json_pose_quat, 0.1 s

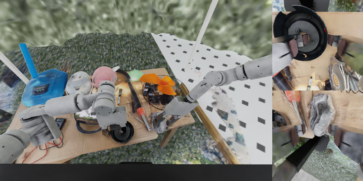R 414 -178 743, -7 37 -93, 14 -92 -37, 101. L 354 141 714, -7 4 -100, -13 99 5, 63. Base. Head 0 50. Camera 62 -2 1522, 64 0 -76, 0 -100 0
{"right": {"position": [0.414, -0.178, 0.743], "rotation": [0.189, -0.979, -0.075, 0.019], "gripper": 0.101}, "left": {"position": [0.354, 0.141, 0.714], "rotation": [0.033, 0.068, -0.997, -0.024], "gripper": 0.063}, "base": [0.000, 0.000, 0.000], "head": [0.001, 0.872]}

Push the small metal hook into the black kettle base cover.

{"right": {"position": [0.412, -0.176, 0.742]}, "left": {"position": [0.354, 0.141, 0.715], "rotation": [0.032, 0.069, -0.997, -0.027], "gripper": 0.061}, "head": [0.002, 0.874]}
